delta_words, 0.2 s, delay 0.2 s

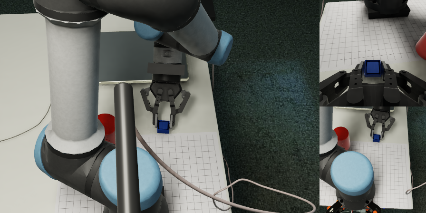R 11 886 593, -6 71 -71, -100 -1 7, 31. Camera 918, 0 81 59, 100 0 0

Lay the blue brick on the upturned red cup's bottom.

R left 10 up 80 away 2 tipaway 0 close 30
